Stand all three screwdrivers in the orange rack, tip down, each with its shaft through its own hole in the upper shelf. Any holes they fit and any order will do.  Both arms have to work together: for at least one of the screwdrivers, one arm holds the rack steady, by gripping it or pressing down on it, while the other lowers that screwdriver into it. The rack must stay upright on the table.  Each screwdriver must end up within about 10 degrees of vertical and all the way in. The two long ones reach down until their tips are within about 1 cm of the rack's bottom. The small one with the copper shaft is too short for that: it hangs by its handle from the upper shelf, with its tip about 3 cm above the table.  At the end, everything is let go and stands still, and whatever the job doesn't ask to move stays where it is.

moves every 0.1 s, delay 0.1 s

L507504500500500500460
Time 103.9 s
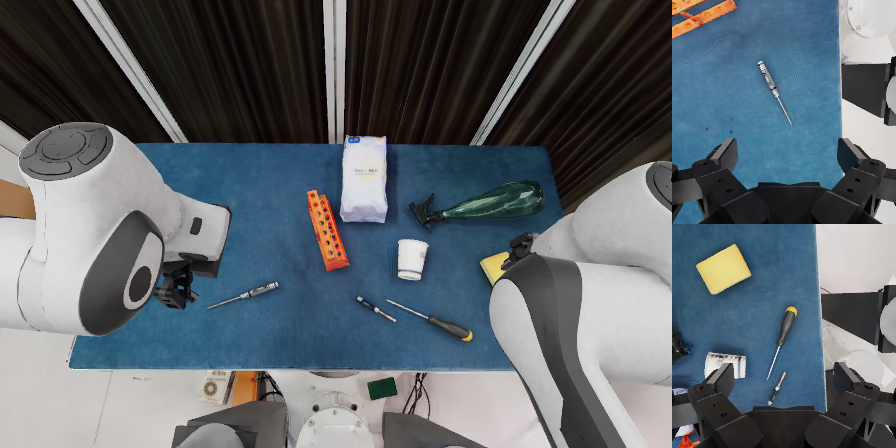C567 R569647282501600496490496401085e558560167 L443647292499600497490497401085e434560176

L514508501500500500460
L529517502500500499460
L544526503499501498460
L561538503497505492468
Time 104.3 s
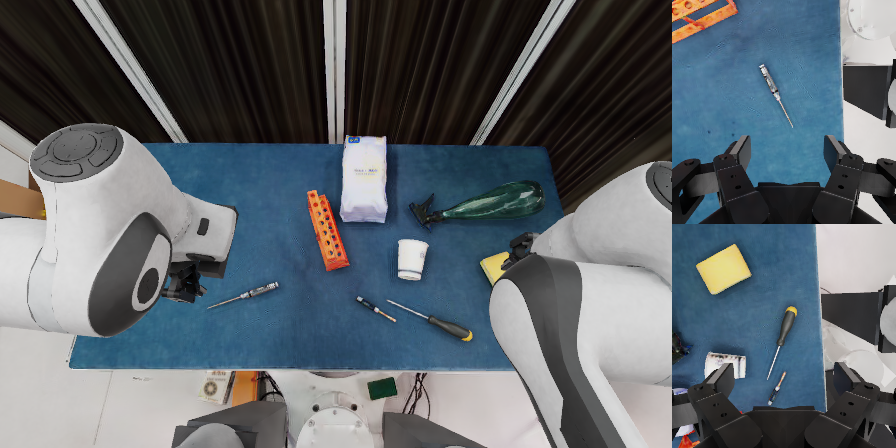C567 R569647282501600496490496401085e558560167 L447648293499600498489498401058e434559178

L572546503495509487477
L578552504493512481487
L580554504492516479500
L580555506491517477500
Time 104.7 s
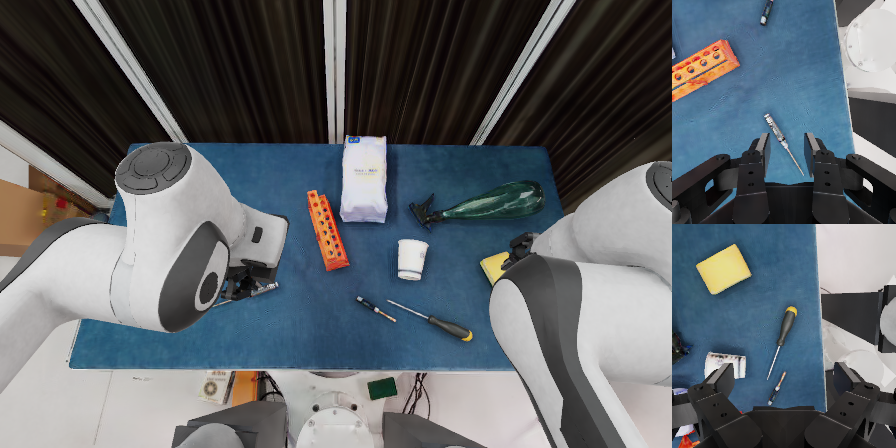C567 R569647282501600496490496401085e558560167 L468659293512599495479497402031e433556187

L579555507491518476500
L579555509491518476500
L579556512491518477500
L572564512492516480500
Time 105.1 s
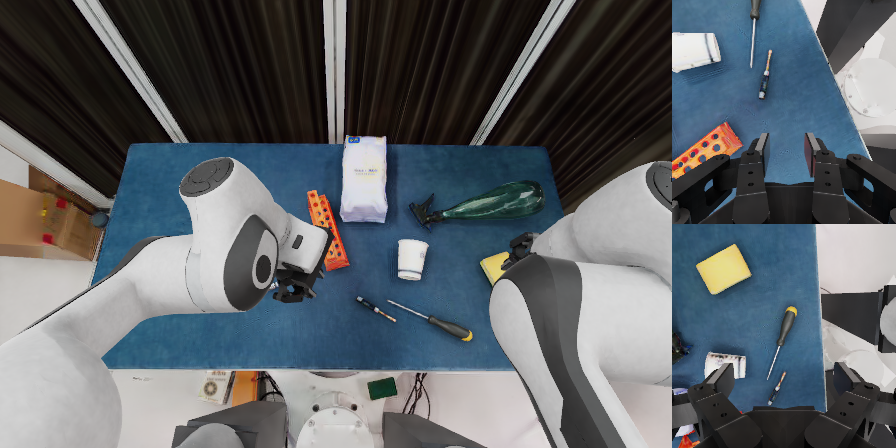C567 R569647282501600496490496401085e558560167 L492672292535592483461497408031e436553208

L565572512494515483500
L547575511496510489500
L532575509498506495500
L520562507499503498500
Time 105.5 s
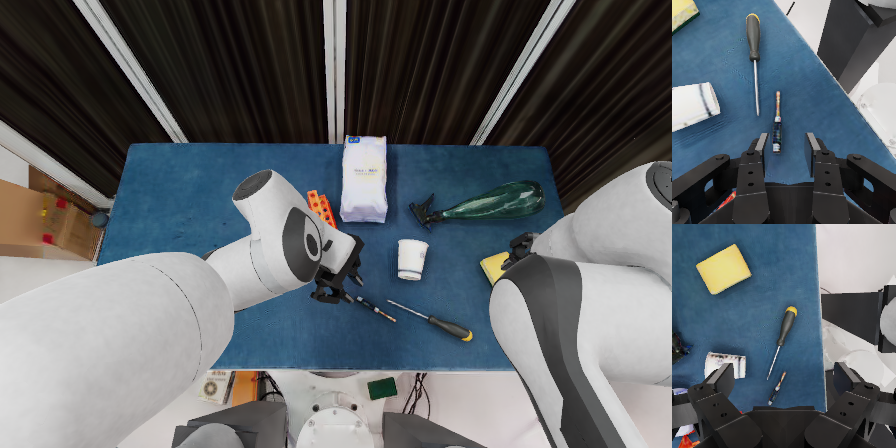C567 R569647282501600496490496401085e558560167 L510690293547584472449500414031e448555231

L514548505
L510529505
L508516505
L506508505
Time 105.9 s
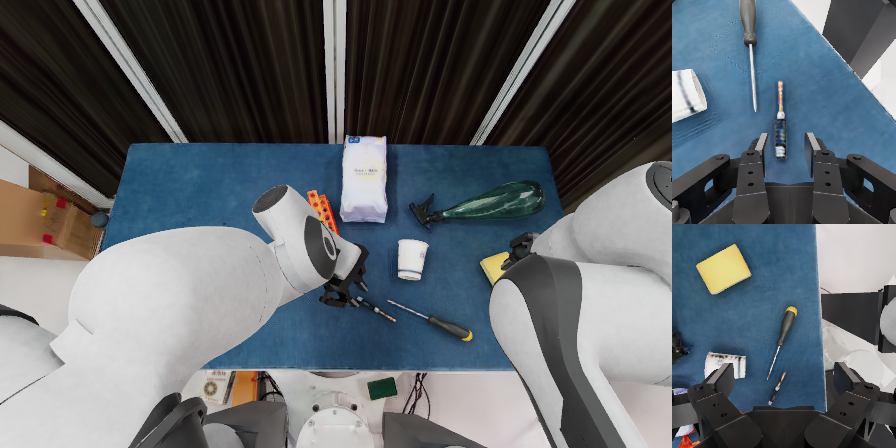C567 R569647282501600496490496401085e558560167 L513703293547583470448499415031e455561242

L506504504
L505504503
L504505502
L503505501
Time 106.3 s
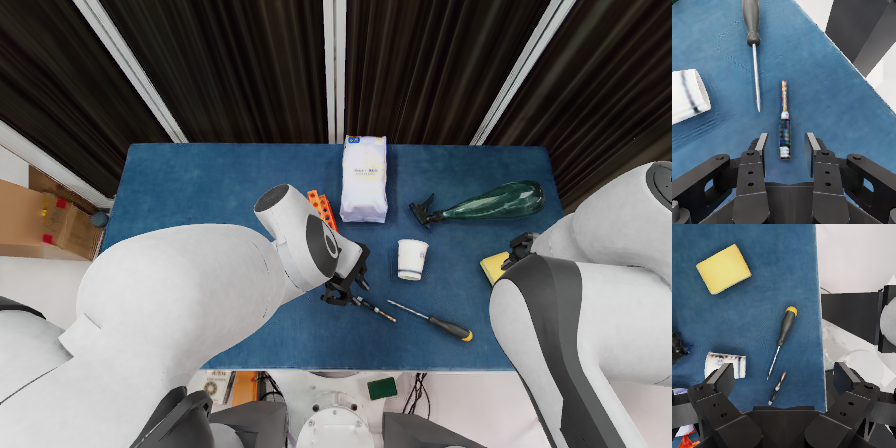C567 R569647282501600496490496401085e558560167 L513703294548583470448500415031e456561243

L502505501
L502504501
L501502501
hold
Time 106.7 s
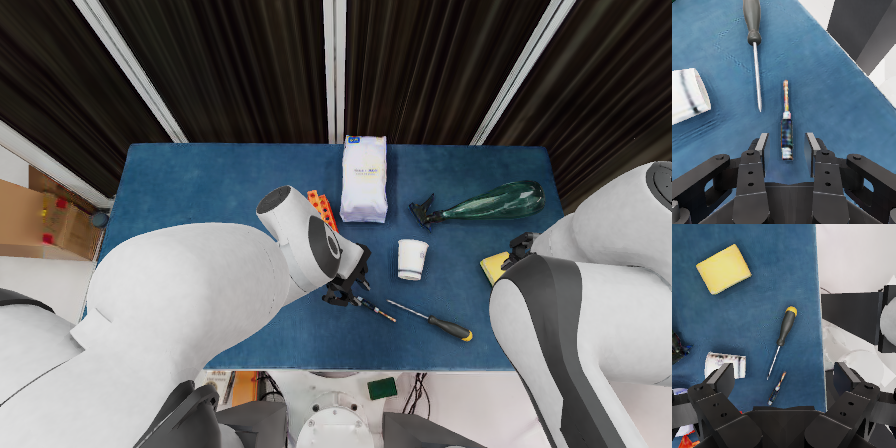C567 R569647282501600496490496401085e558560167 L514705294548583470448500415031e456562244

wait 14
L500503498
L501507498
L504516496
L506523494
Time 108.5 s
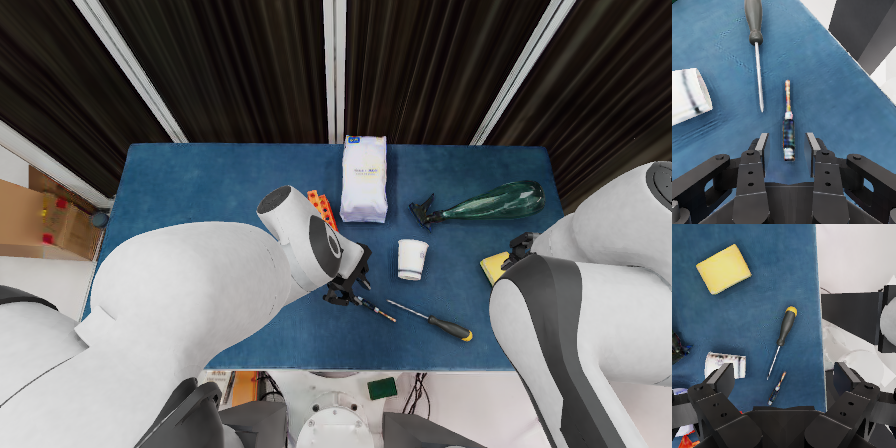C567 R569647282501600496490496401085e558560167 L514705295548583471448500415031e457562245

L506525493
L506525494
L506523496
L506520498
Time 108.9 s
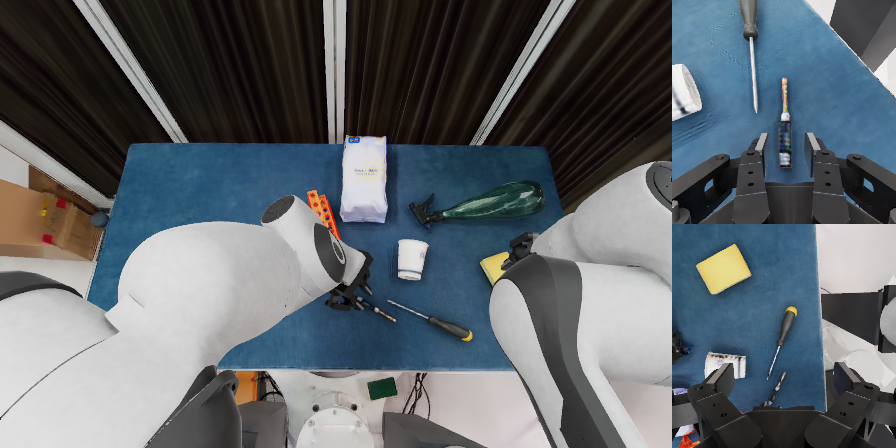C567 R569647282501600496490496401085e558560167 L516710292548583471448500415031e459564247

L507518500
L507516501
L506513502
L506513501
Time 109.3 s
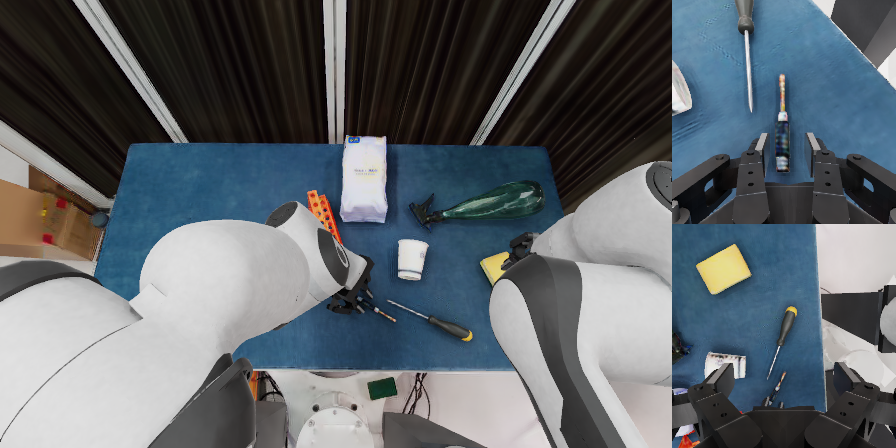C567 R569647282501600496490496401085e558560167 L516714291548583471448500415031e461566249

L507513501
L507513500
L506512501
L505510501
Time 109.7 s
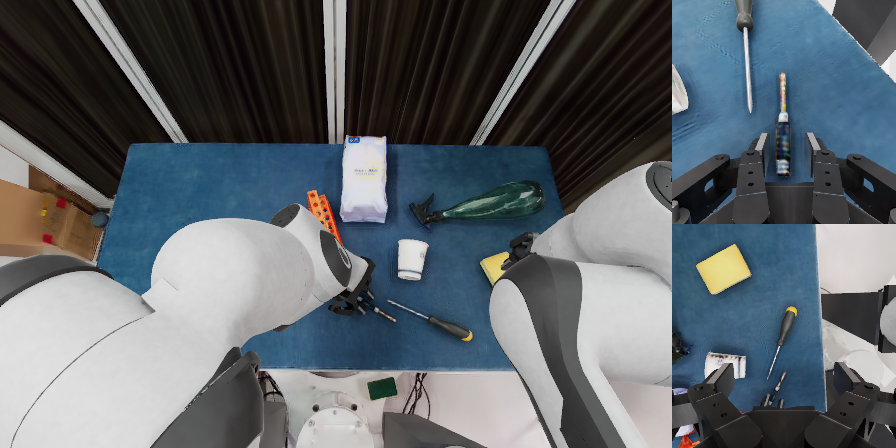C567 R569647282501600496490496401085e558560167 L517716291548583471448500415031e462567250

L504508502
L504506502
L504505502
L503505502
L503505502
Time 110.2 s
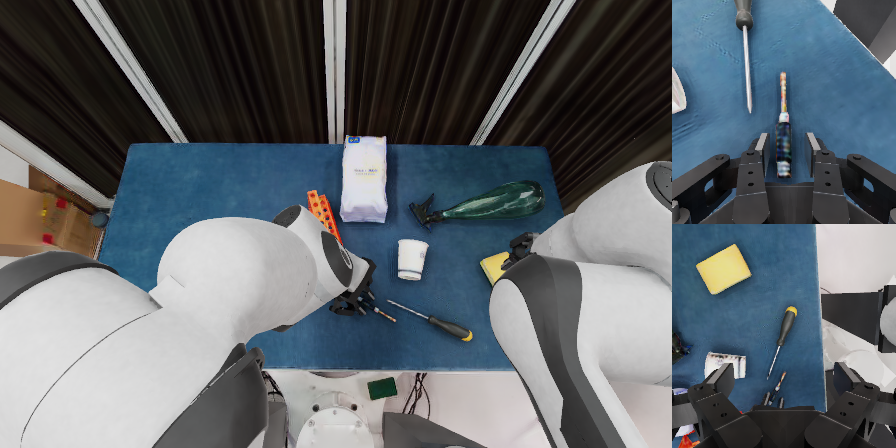C567 R569647282501600496490496401085e558560167 L518717291548583471448500415031e462567251

L502504501
L501503501
L501503501
L501500501
L501498501
L501498501500499500469
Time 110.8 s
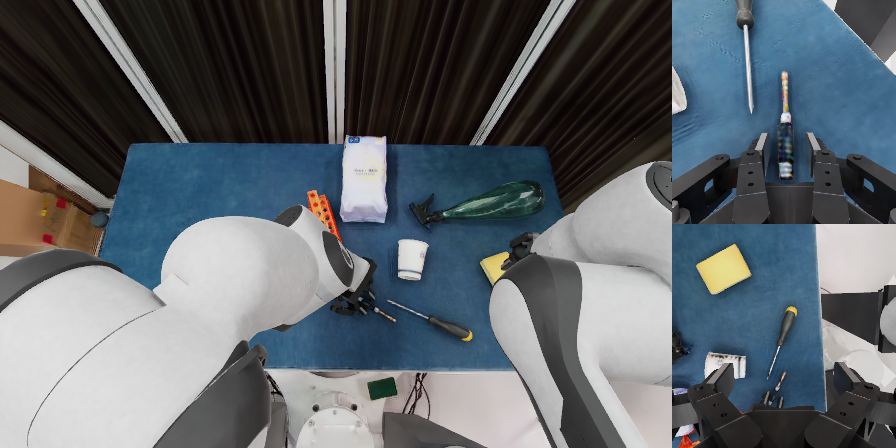C567 R569647282501600496490496401085e558560167 L518717291548583471448500415031e463568252

L501498501500499500469
L501498501500499500473
L501499500500499500482
L500499500500500500486
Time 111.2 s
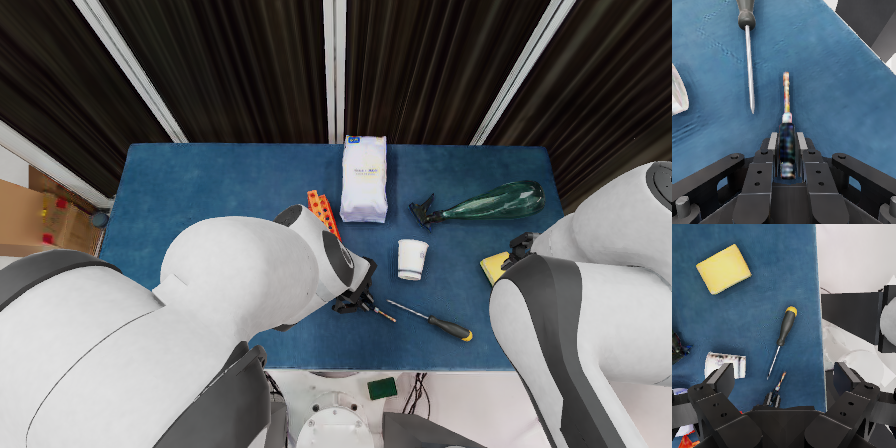C567 R569647282501600496490496401085e558560167 L518717292548583471448500415014e462568252

L500499500500500500486
L500499500500500500486
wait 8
L499492500
L499484500
L499467500502501502490
L498451499504502504490
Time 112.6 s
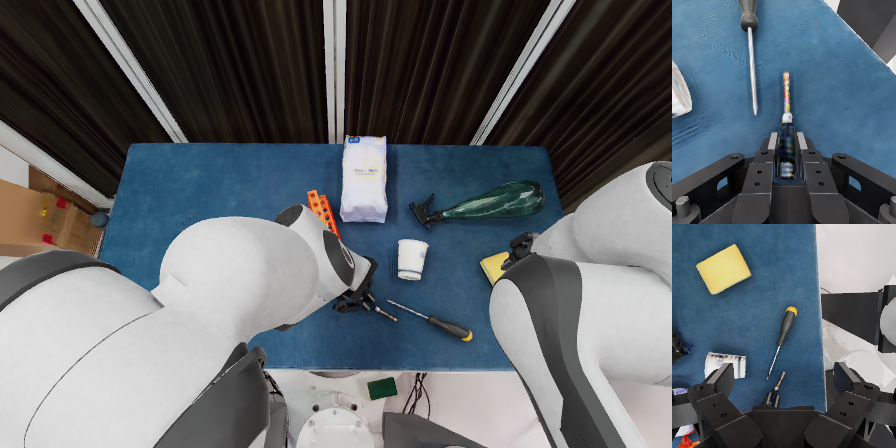C567 R569647282501600496490496401085e558560167 L519716292548583472448501415014e462567250

L496435496514507512490
L494426493524511519490
R495502506500500500460 L492426490530513523490
R495502506500500500460 L492441487526510518490
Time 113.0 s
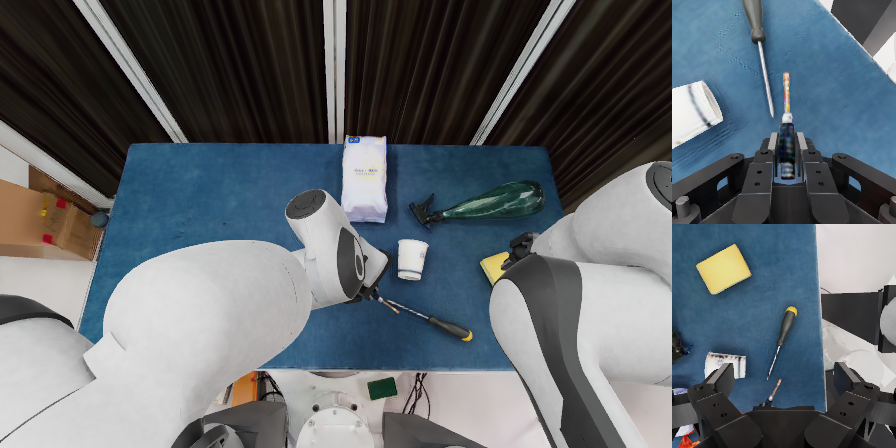C567 R569647282501600496490496401083e558560167 L520701296534592481440506420014e457560239

R490504512500500500460 L488449487524510517490
R491504512500500501460 L483464490520507514490
R480509524499499503460 L479464498523509517490
R482508522499499503460 L481471501519507514490
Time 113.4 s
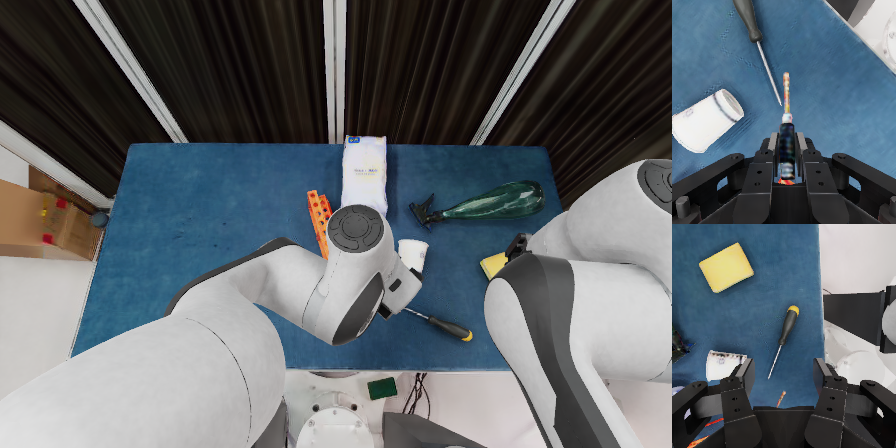C567 R568647283501600497492497400046e558559168 L520685294516599503429514431014e449554223

R474512532499498504460 L478462507525509518490
R462517547498495509469 L468461521530512523490
R450522561497492514479 L458459533536514528490
R443527571495488517489 L451467542538513528490
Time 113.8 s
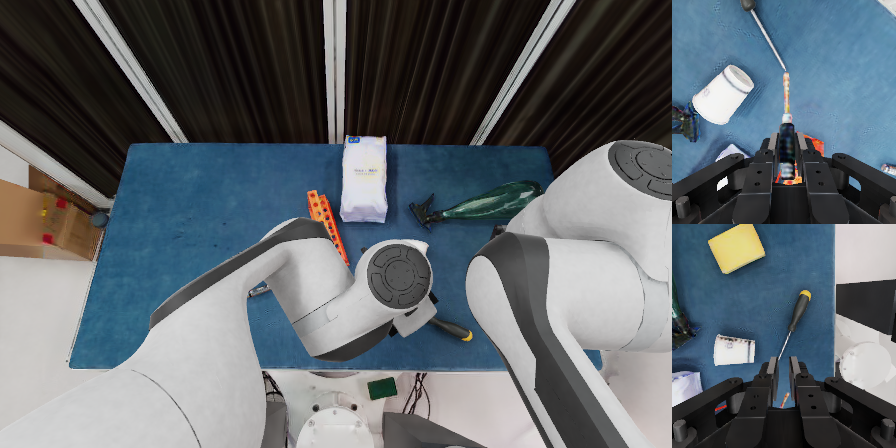C567 R560649291496600497495497400007e560556177 L518675298501596528418517446014e445553215

R459523557495490513500 L458479534528509521490
R460525560495489514500 L457487536527508521490
R474518544497492510500 L464494527520505516490
R466518552497490513499 L460496535523507518490
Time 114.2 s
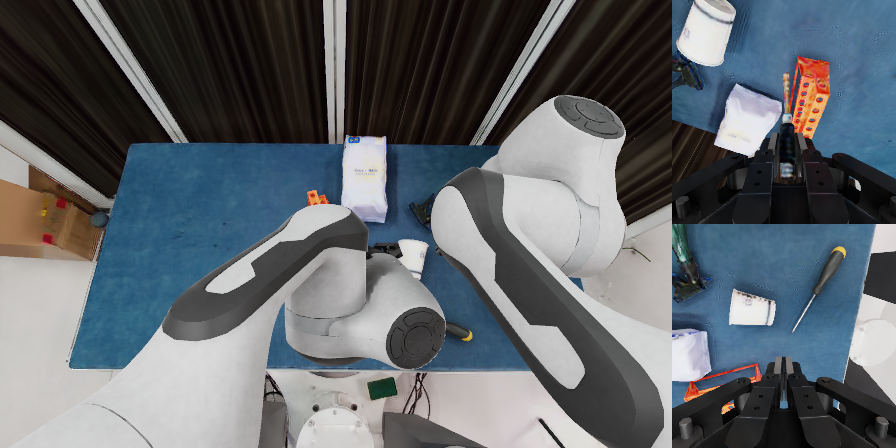C567 R546655306483598492506493400002e561552198 L509668309487581558408512462014e444552211

R475513539498493510499 L468498527517505514490
R465516549498490513499 L462499537522507517490
R456521558497488516499 L463510539518505514490
R445526567496486519499 L462520541514503510490
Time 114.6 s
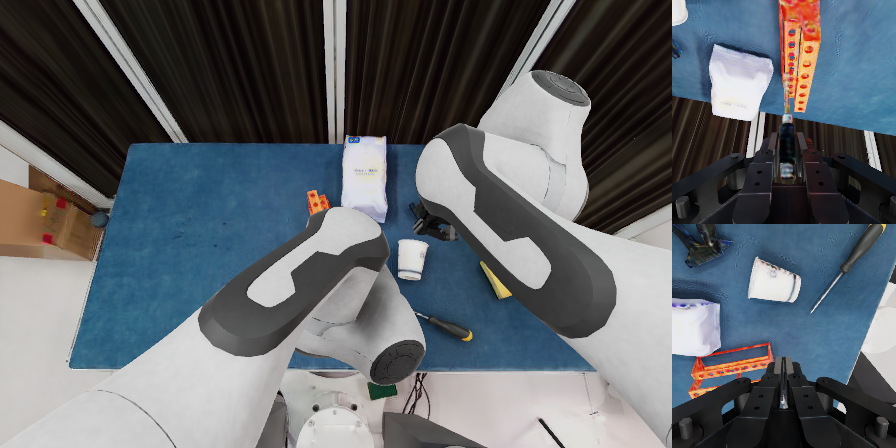C567 R537658317473596489515493401002e560553214 L501666318482564574404504473014e446553212

R437533569495484520499 L472528530507500505490
R433539568494483520499 L481530520503498503490
R427544561494483521499 L490520514502498502490
R423546555495482521499 L495510511503499501490
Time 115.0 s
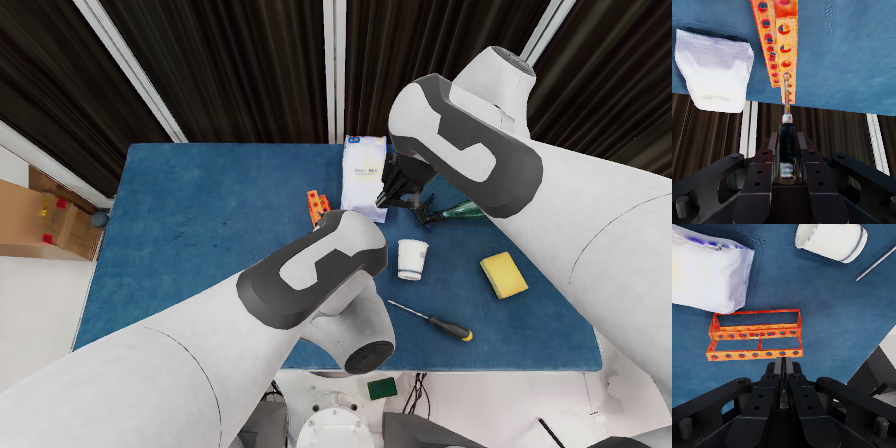C567 R522664332459590483528495404002e558559233 L494673324480558579403501475014e448553220

R422547548495484520499 L496502511503499501490
R422547544496485519499 L495498510504499501490
R432545539497489515499 L494497509504498501490
R442543534498492511499 L493497508503498501490
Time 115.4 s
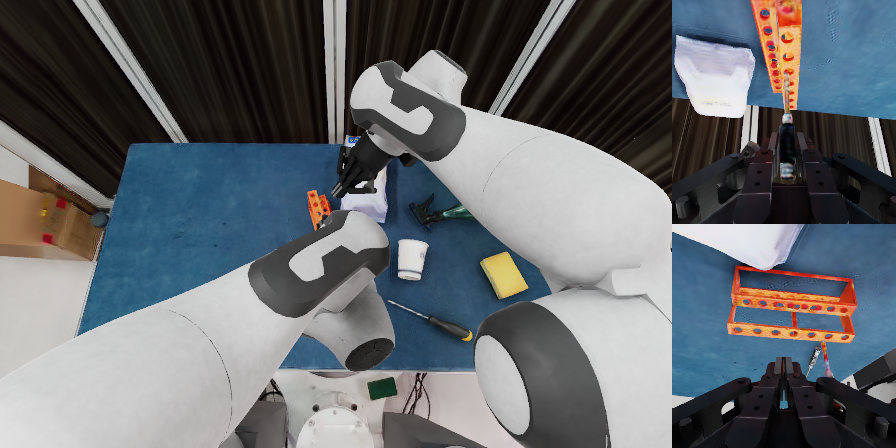C567 R500677344447580472544497410002e554574256 L494676325481559579403501476014e449554223

R461538526498495507499 L494499506
R476532518499497505499 L496500505
R488519513499498504499 L497500503
R494509509500499503499 L498501502
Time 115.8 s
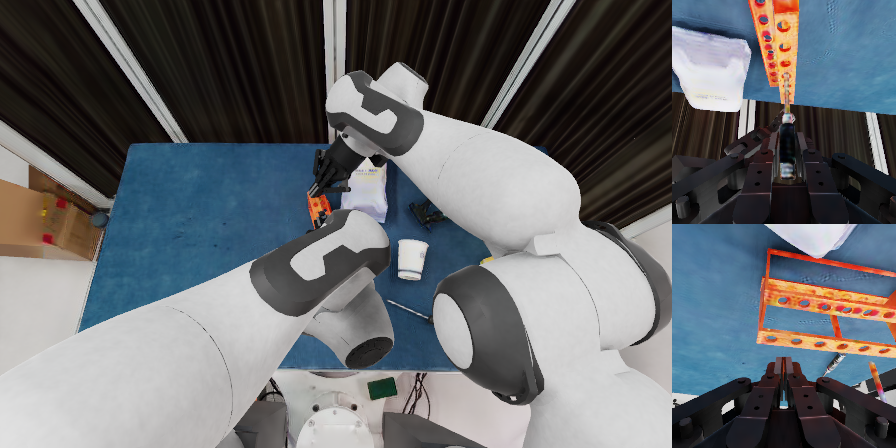C567 R486691351444576467549499413002e550588268 L493675327479556580403500474014e449554224

R496502507
R496499504
R496499503
R496500502
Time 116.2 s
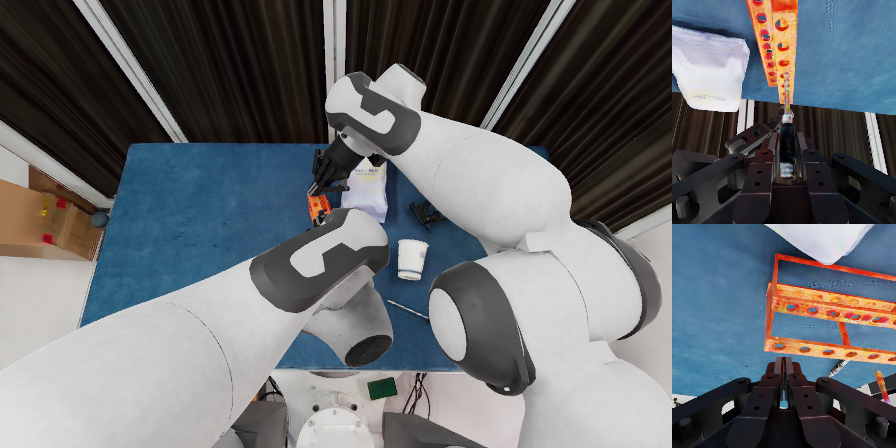C567 R485692353443576467549499413002e550590270 L493675327479556580403500474014e449554224

R497501501
R498502501
R499502501
hold
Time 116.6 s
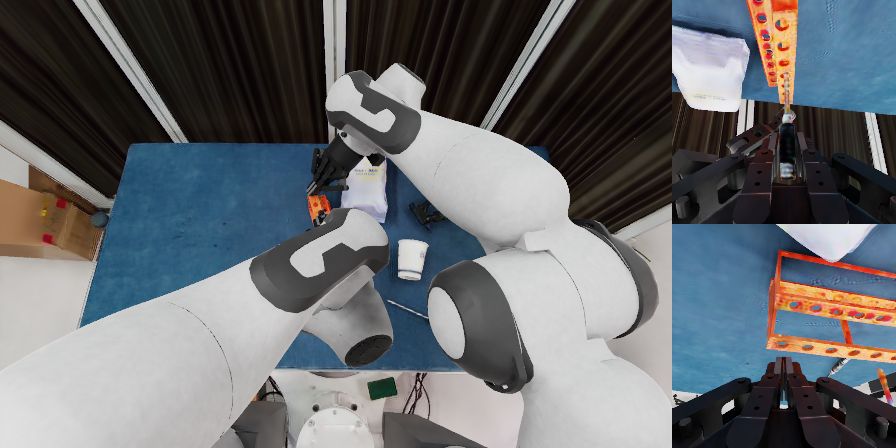C567 R485692353442575467550500413002e549591270 L493675327479556580403500474014e449554225

hold
hold
hold
hold
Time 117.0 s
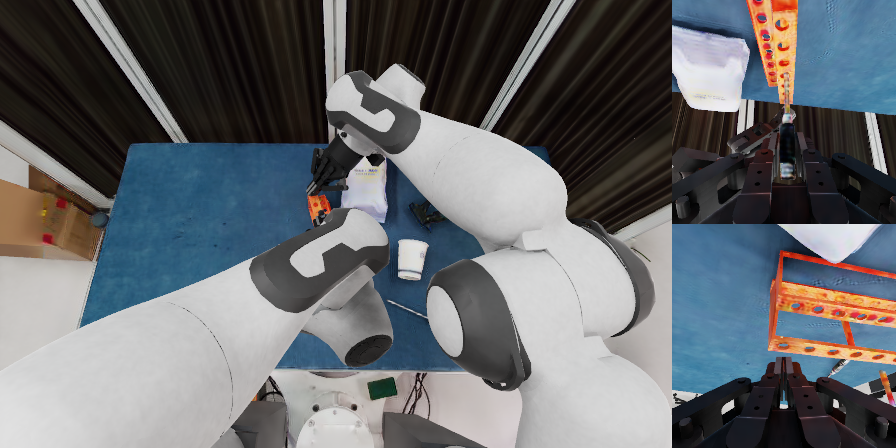C567 R484692353442574466550500413002e549592271 L493675327479556580403500474014e449554225

hold
R500502500
R499507501
R499511502
R499510502
R499509503
R499507503
R499506503
